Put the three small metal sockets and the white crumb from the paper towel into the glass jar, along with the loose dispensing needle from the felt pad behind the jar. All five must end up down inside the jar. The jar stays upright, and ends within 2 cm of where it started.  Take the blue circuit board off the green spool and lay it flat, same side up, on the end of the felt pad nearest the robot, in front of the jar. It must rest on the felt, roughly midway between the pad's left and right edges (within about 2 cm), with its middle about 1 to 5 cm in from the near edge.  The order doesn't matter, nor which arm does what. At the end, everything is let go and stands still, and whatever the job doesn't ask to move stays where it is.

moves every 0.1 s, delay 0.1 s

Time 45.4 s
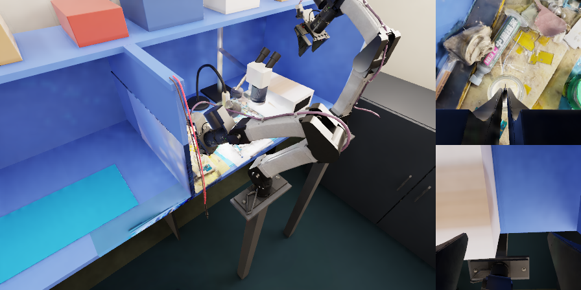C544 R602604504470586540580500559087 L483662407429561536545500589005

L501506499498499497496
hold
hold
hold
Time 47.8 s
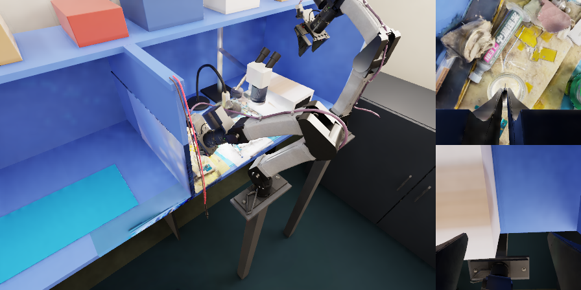C544 R602604504470586540580500559087 L484664407430563534544500590006

hold
hold
hold
hold
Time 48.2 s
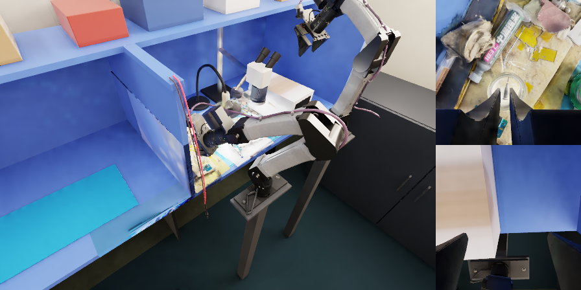C544 R602604504470586540580500559087 L484664407430563534544500590009

hold
L499487501503500506500
L497473502506500510500
L511478508506501509509
L526493514504502504509
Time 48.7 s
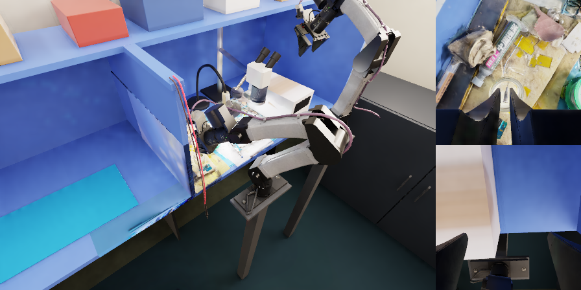C544 R602604504470586540580500559087 L484657408426555539546499589012

L528505512502501500506
L529515509501500497500
L532524509499500495500
L536527513499503494500
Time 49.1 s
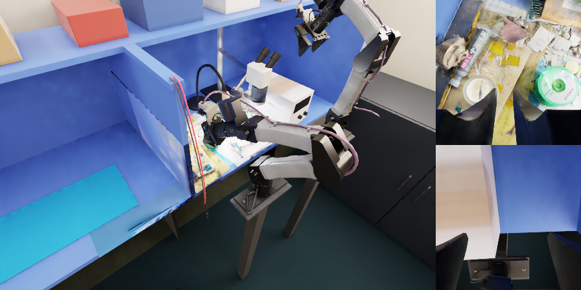C544 R602604504470586540580500559087 L494654417429551548554497584017

L536526513500503495500
L535525512500503495500
L534526512499502495500
L533525512499502496500
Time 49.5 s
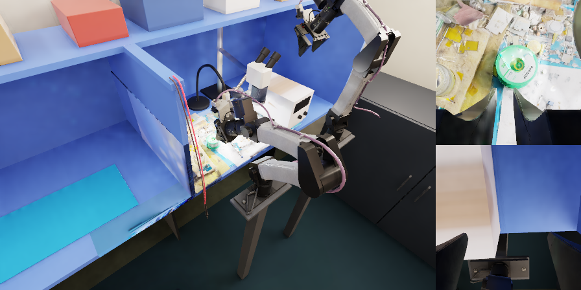C544 R602604504470586540580500559087 L506656426437551558564493576017

L532527512499501497500
L531527512499501497500
L528526512500500498500
L527525513500500499500
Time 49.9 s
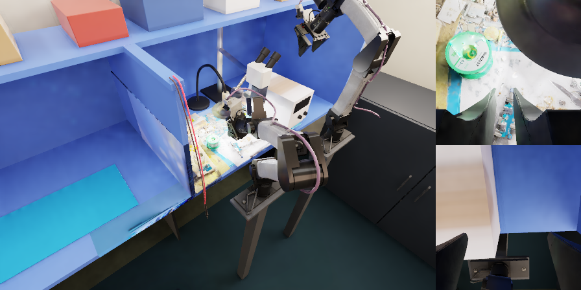C544 R602604504470586540580500559087 L519660435445552565571489569017

L526525513499500499500
L522526511498500499500
L517522509498500500500
L514516508499500500500
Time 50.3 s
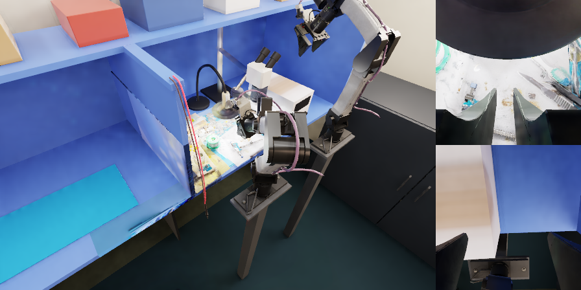C544 R602604504470586540580500559087 L529666443450553568576489565017

L511513506
L508509507500499500500
L505504506
L504501506501499501500
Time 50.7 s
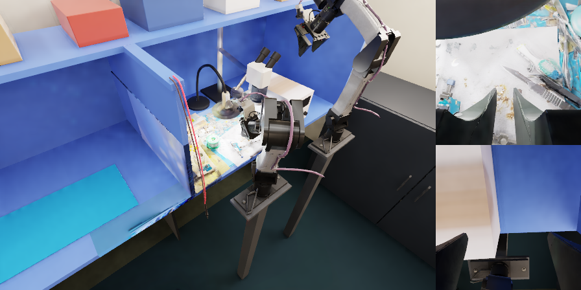C544 R602604504470586540580500559087 L533670445452555568577490563017

L504501505
L503502506501499501500
L503503505501499500500
L503503505500500500500
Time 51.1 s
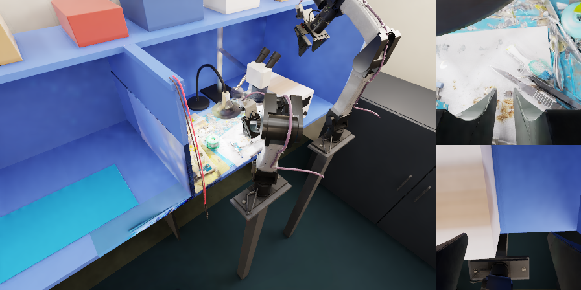C544 R602604504470586540580500559087 L535671447453554569578490561017

L504502504
L503501503
L502501502
hold
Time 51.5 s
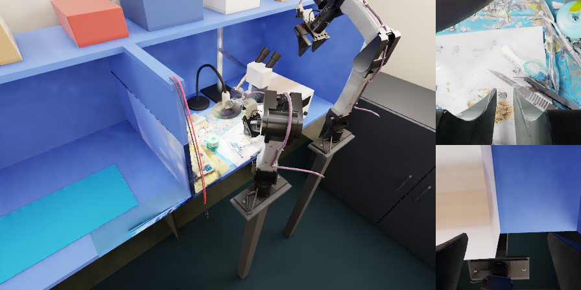C544 R602604504470586540580500559087 L535671448453555569579490561017

hold
hold
hold
hold
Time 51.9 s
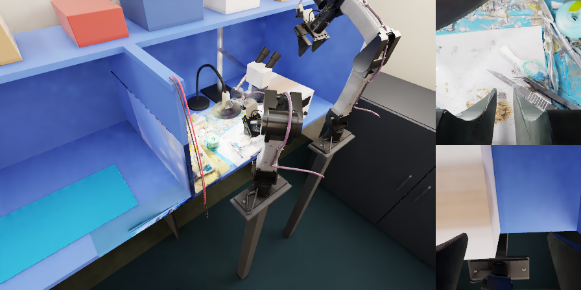C544 R602604504470586540580500559087 L536671449454555570579490561017

hold
hold
hold
hold
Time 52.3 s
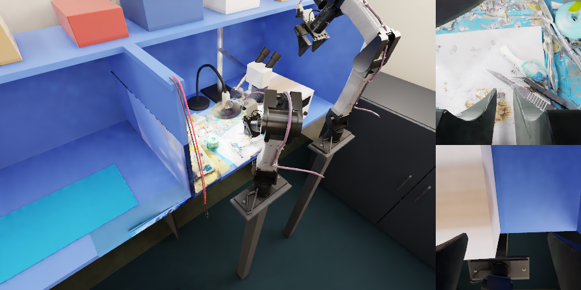C544 R602604504470586540580500559087 L536671449453554569578489561017

hold
hold
L500504498499500501500
L499507498498500501500
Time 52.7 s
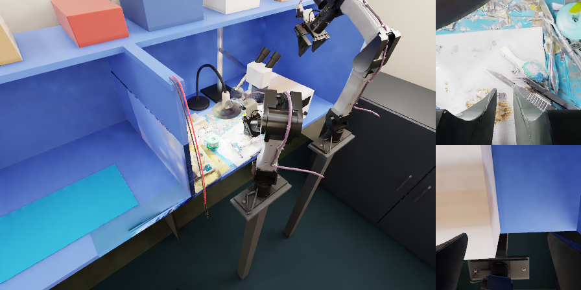C544 R602604504470586540580500559087 L536671449453554569578489562017

L499508497
L498509495496500501500
L498510494496500501500
L498511494495500501500
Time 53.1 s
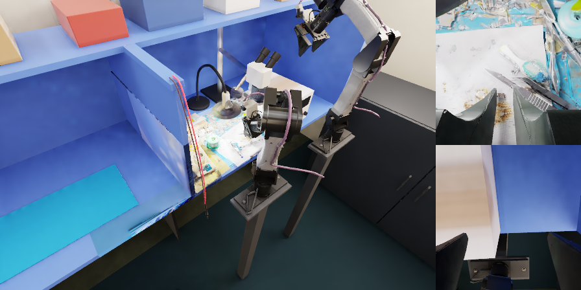C544 R602604504470586540580500559087 L536673449452555568578491562017

L498512493495500501500
L498509494496500501500
L498506495
L499504496
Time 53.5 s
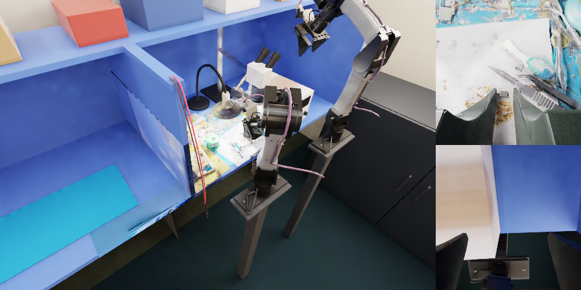C544 R602604504470586540580500559087 L535675448452557567578493562017

L499504496
L499504496
L499504496
L499504496
L499504496
L499504497
L499504497
L499503497
L499503497499500500482
L499503497499500500482
L501503498499501500491
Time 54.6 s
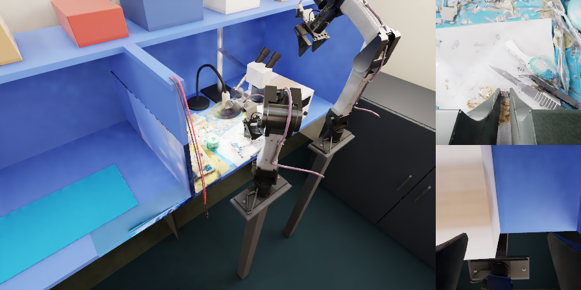C544 R602604504470586540580500559087 L535675448451557566578494563009

L501503498499501500491
L501503498499501500491
L501495501503501499491
L502486504506501498491
L502487503506501498491
L502488503505501499491
L501493502503501499491
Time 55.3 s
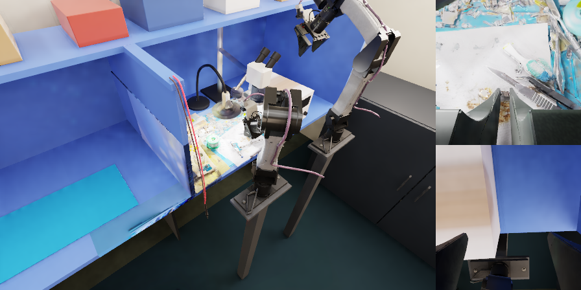C544 R602604504470586540580500559087 L535673448451555568578492562009

L501495501
L501495501
L502495501503501499491
L501496501
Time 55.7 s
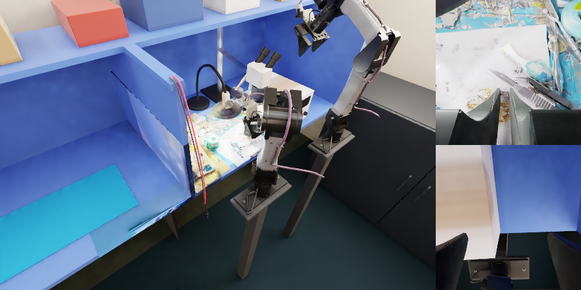C544 R602604504470586540580500559087 L535672448451554568578491562009

L501498501
L501498501
hold
hold
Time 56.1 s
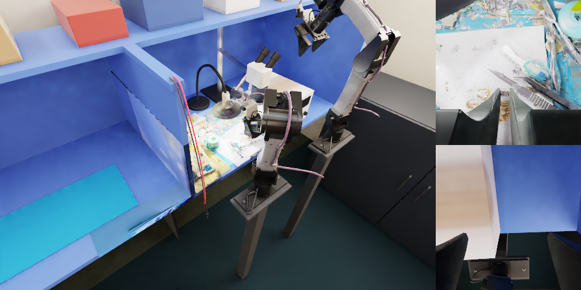C544 R602604504470586540580500559087 L535672448452554569578490562009

hold
hold
L501495497500501499491
L502490494500502497491
L497484484498504497491
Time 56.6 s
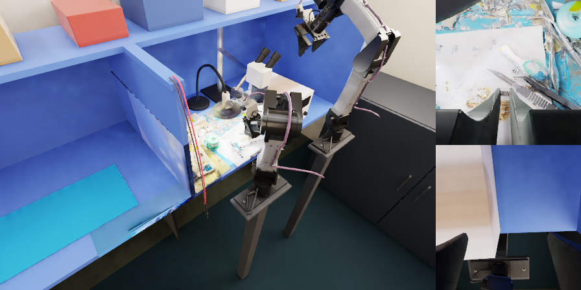C544 R602604504470586540580500559087 L536670447454554570579489561009

L492480477496506496491
L481479477496505498491
L475480481497504499491
L473483484496504500491
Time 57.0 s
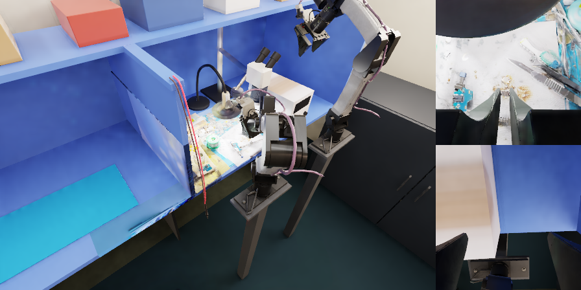C544 R602604504470586540580500559087 L529664438456558568579490560009

L471484486496505501491
L470482490497506502491
L469479493498506503491
L469477493498507504491
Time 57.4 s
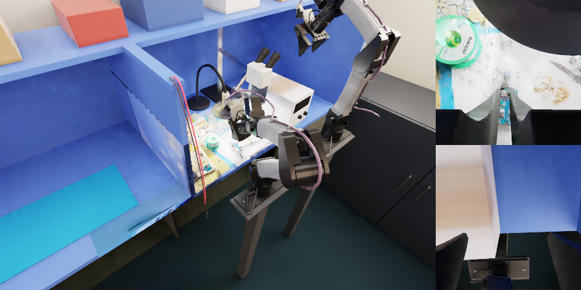C544 R602604504470586540580500559087 L517663430454562563578494562009

L467476492498507505491
L467477491498507505491
L467477490499507505491
L467477489499507505491
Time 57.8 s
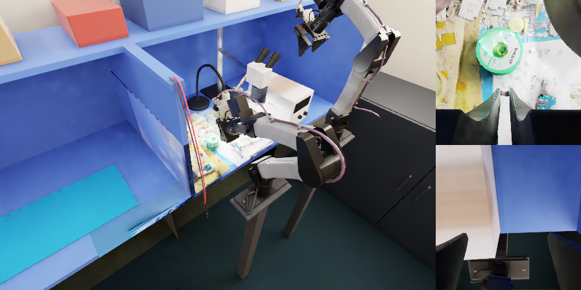C544 R602604504470586540580500559087 L505659424451563560577500564009

L467477489499507506491
L467477488499507506491
L467478487499507505491
L466477487499507505491
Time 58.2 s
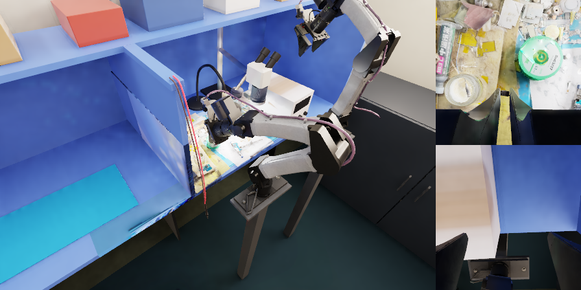C544 R602604504470586540580500559087 L494656416448563557577505564009

L466480486499507504491
L467484485499506503491
L476487491500505503491
L486492500500506501491
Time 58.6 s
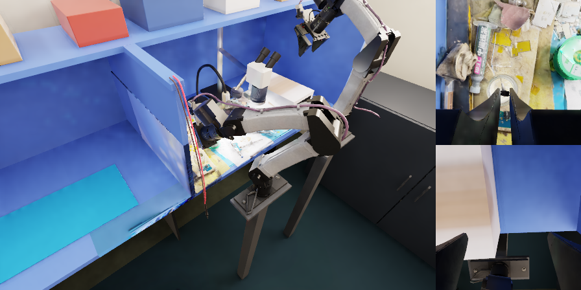C544 R602604504470586540580500559087 L484656409449566555577507563009

L493498506500505498491
L494504505499503496491
L495506502499501495491
L495500502500500497491
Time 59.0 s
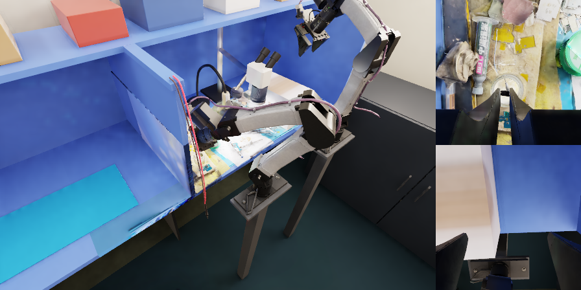C544 R602604504470586540580500559087 L484660409454570555580505560009

L495499502500499497491
L495500501500499497491
L495501501500499497491
L495499501500498498491
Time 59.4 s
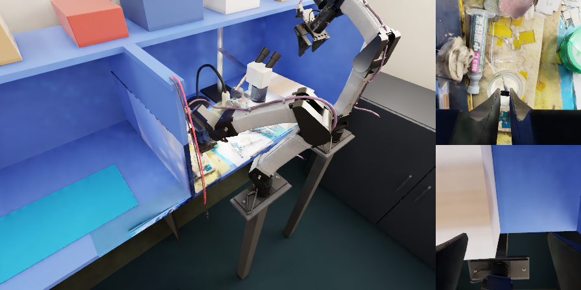C544 R602604504470586540580500559087 L485663409457573553580503560009

L495499500500498498491
L496501499500498497491
L496503499499498496491
L496502499500498497491
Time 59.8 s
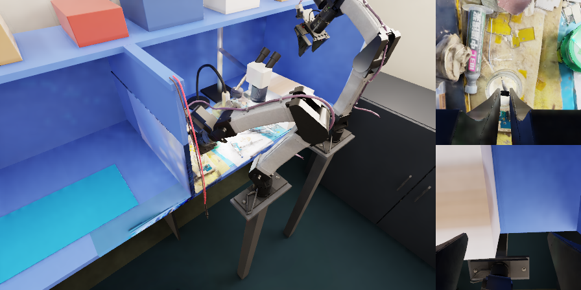C544 R602604504470586540580500559087 L485664409459574553580502560009

L495500499500498498491
L495497500
L495497500
L495497500
L495497500
L495497500
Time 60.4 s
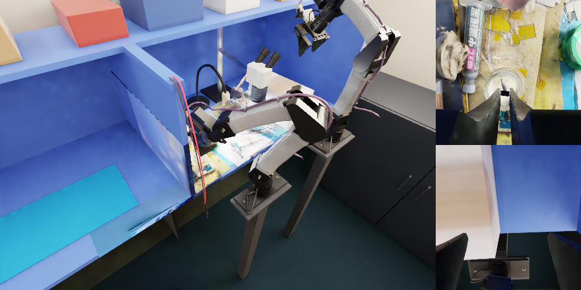C544 R602604504470586540580500559087 L485665408460575552580501560009

L495495500
L495494501
L496494501
L498497501
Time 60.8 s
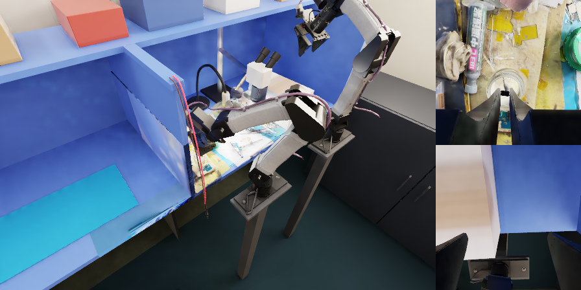C544 R602604504470586540580500559087 L484665408459575552579501561009

hold
hold
hold
L500500500500500500514
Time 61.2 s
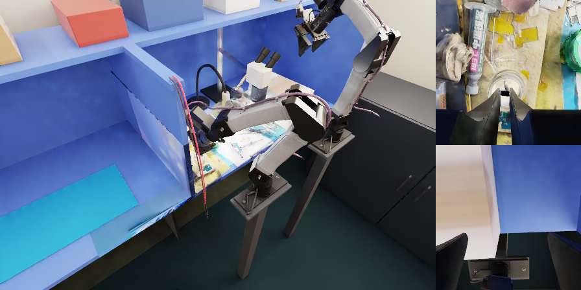C544 R602604504470586540580500559087 L484664408459575552579500562009

hold
hold
L500500500500500500492
L500500500500500500491
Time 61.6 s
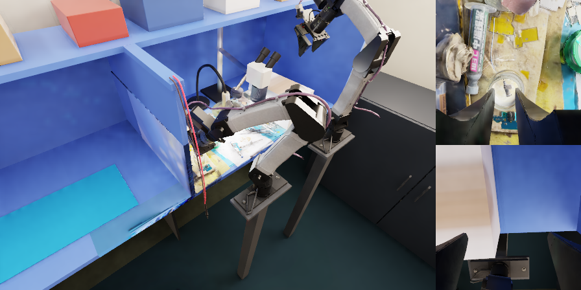C544 R602604504470586540580500559087 L484664408459575552579500562019

L500500500500500500494
hold
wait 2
L498486501502500505500
L496473501504500511500
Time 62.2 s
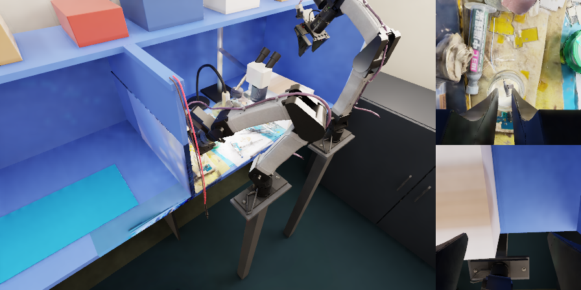C544 R602604504470586540580500559087 L484664408459575552579500562014

L509478507506501511508
L523491512506502509508
L528507511504502503505
L537523512503504499500
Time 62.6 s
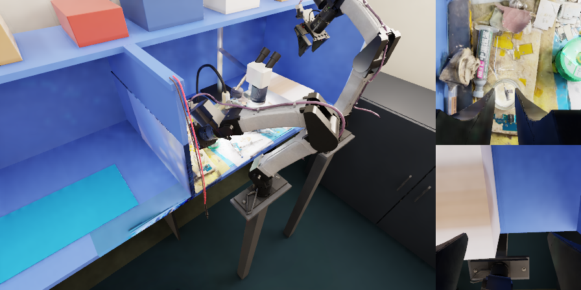C544 R602604504470586540580500559087 L487656412450565558580507560021

L538525514504506499500
L541526516505508500500
L541527517506509500494
L541529517506509499494
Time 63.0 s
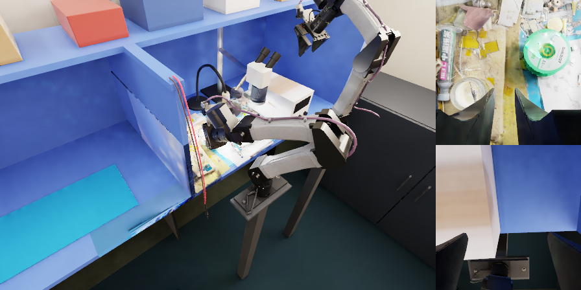C544 R602604504470586540580500559087 L498660418454558567585506553019

L540531516506509498495
L535532516506509498500
L530532516505508498500
L526532513503507498500
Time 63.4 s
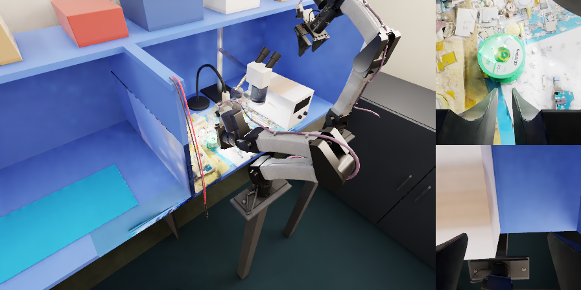C544 R602604504470586540580500559087 L507664427461547579591504542015

L522531506501505497500
L515526505500503497500
L510520506500503498500
L509518505499504499500
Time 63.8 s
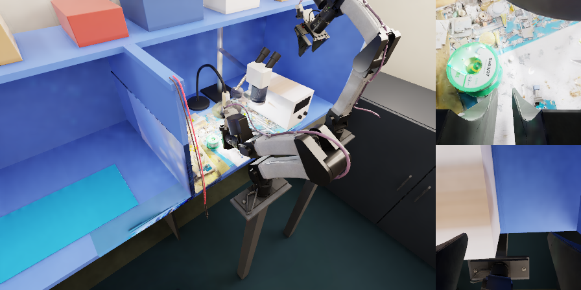C544 R602604504470586540580500559087 L510667432465542584593502537015

L509518502498504499500
L510517500498504499500
L509515500498503500500
L508513500499504500500
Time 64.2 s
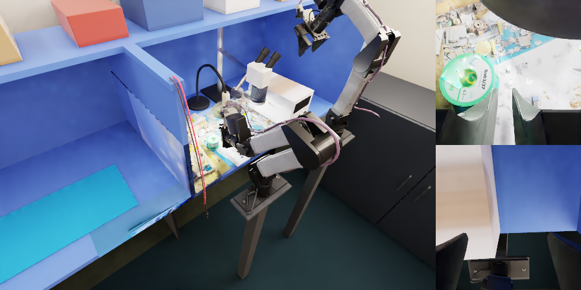C544 R602604504470586540580500559087 L510669435467542584593502536015

L507511501499504501500
L508512499498503500500
L509512497498503500500
L509510496498503500500
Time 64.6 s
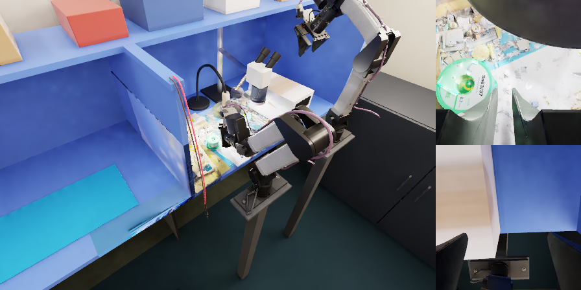C544 R602604504470586540580500559087 L510669437467541585594503535015

L508510495498503500500
L509510495498503500500
L509510495498503500500
L508509496498503500500
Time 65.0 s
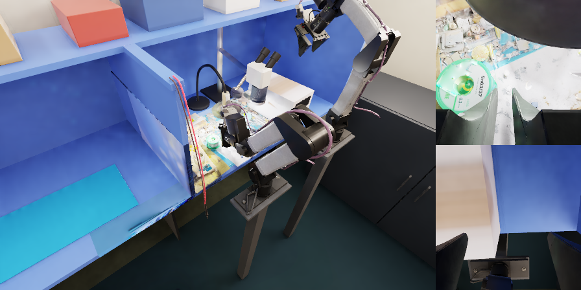C544 R602604504470586540580500559087 L510670436468541585594503534015

L506506497
L504503499
L502501499
hold
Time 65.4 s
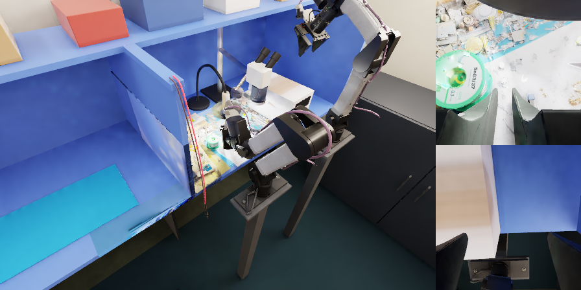C544 R602604504470586540580500559087 L512672435469543585595503532015

hold
hold
hold
hold
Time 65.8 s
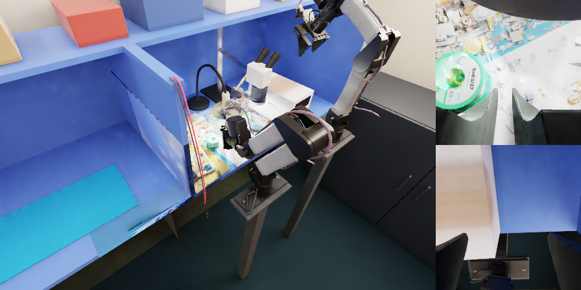C544 R602604504470586540580500559087 L512671436470542586595504532015

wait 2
L499502501
L499504503
L498505504
L497506504
L497505504
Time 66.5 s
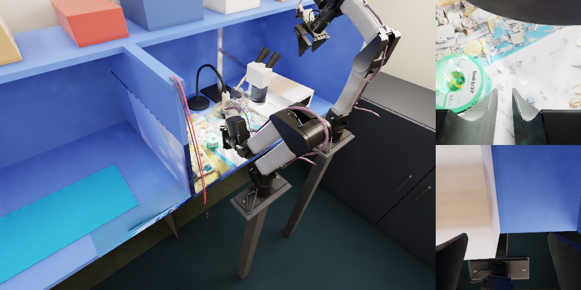C544 R602604504470586540580500559087 L511672437470542586595504532015

L497504504501499500500
L497503505
L498506504
L499510502
